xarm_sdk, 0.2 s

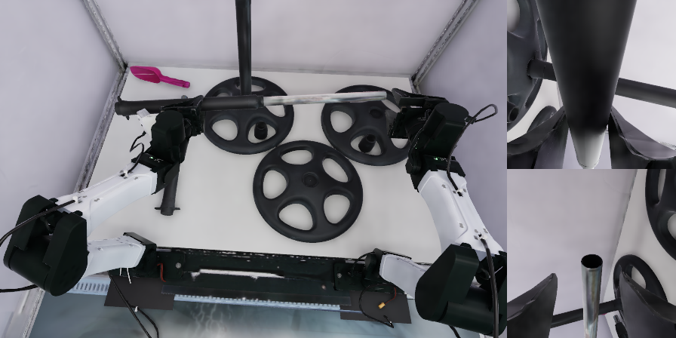R 401 -332 252, 96 -9 -28, -29 -9 -95, 61. L 393 186 218, 97 4 -22, 22 6 97, 37. Camera -107 9 825, 46 2 -89, 6 -100 0
right.set_servo_cartesian([401.4, -332.2, 251.8, -106.3, -6.4, -93.8])
right.set_gripper_position(579)
left.set_servo_cartesian([393.4, 186.5, 217.8, 102.9, 2.6, 93.1])
left.set_gripper_position(352)

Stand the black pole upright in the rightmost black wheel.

right.set_servo_cartesian([379.6, -321.0, 255.6, -106.6, -4.3, -89.7])
right.set_gripper_position(725)
left.set_servo_cartesian([390.6, 174.1, 217.9, 103.4, 4.1, 89.1])
left.set_gripper_position(0)
